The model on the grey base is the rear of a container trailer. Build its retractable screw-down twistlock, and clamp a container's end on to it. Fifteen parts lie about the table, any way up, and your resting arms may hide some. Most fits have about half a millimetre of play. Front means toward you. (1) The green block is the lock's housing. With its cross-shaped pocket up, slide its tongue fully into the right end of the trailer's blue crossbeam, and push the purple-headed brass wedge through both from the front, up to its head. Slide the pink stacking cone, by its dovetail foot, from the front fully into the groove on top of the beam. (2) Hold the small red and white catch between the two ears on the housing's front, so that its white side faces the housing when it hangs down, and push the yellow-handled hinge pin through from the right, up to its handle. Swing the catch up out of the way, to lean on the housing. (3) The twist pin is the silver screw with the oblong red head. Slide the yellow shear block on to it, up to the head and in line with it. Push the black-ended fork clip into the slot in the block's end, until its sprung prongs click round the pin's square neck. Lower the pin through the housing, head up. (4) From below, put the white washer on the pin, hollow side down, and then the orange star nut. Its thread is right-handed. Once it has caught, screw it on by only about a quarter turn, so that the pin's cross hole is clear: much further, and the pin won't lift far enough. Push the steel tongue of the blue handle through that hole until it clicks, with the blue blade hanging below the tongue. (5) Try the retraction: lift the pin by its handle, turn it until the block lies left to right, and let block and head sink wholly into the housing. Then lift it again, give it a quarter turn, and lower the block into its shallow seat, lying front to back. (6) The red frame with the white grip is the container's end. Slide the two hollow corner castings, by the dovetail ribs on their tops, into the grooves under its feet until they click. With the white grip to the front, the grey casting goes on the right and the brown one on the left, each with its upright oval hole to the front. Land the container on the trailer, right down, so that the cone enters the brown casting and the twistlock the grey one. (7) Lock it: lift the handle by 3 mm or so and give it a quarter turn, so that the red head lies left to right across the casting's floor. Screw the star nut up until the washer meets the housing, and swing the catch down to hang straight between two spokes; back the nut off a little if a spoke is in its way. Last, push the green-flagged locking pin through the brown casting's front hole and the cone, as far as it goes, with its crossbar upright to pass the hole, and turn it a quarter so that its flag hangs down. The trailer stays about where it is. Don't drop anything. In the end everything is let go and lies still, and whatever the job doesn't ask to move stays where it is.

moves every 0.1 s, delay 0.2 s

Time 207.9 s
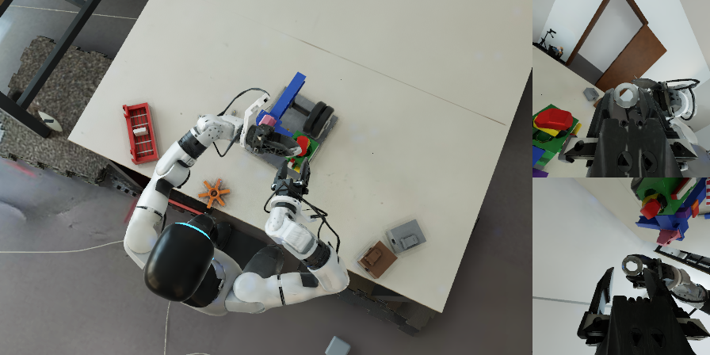C577 R517773322520532592415553501049e536771256 L518772327590481462460430440039e442785318

hold
hold
R502504498496502509500 L490509503502500498490
R505508497493505517500 L479518507503499497490
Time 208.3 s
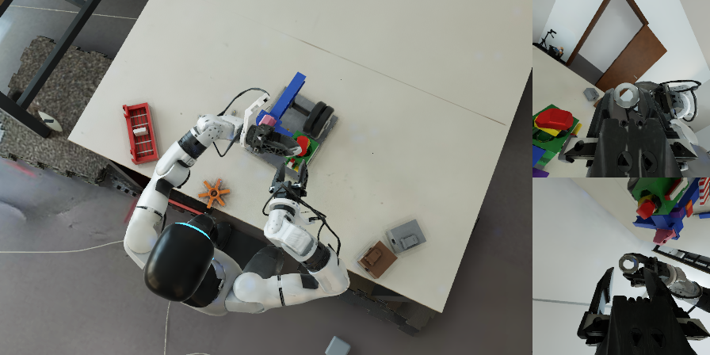C577 R516773321519533592414552499049e536770254 L518772327590481462460430440039e441786318

R509511495490509529500 L466530510508497497490
R509514493488511536500 L460535510511495496490
R510514492487513540500 L457538509514493497490
R508514493488513541500 L457537507515492498490
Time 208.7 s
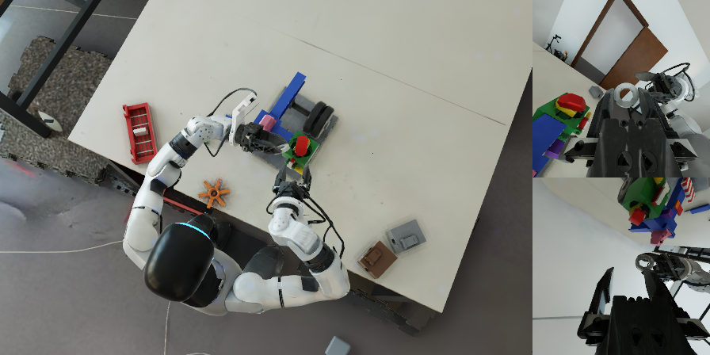C577 R519776319516547587404526504049e537770252 L507782332592480466461435435039e432792318

R508513493489514541500 L457538506516491500490
R508512493489515542500 L457539506517490502490
R507510494490515542500 L457538505519489504490
R507510494491516541500 L457538504520488507490
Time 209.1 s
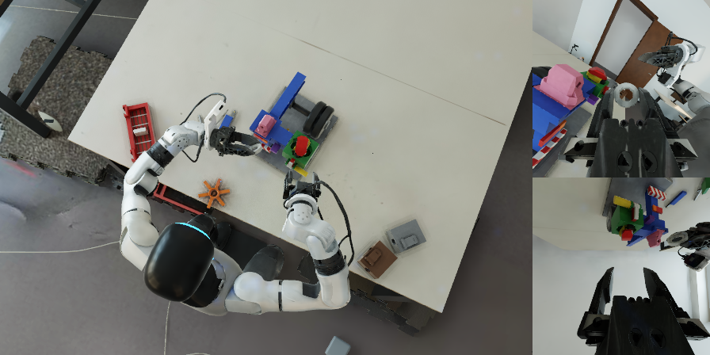C577 R522781317506562578403486519049e537769248 L492796335595485473469444423039e418800315

R507509494492517541500 L456539502520489510490
R507506495493517541500 L456539502521489512490
R507505496493518541500 L455539501521490515490
R508504497494518541500 L454540499521491517490
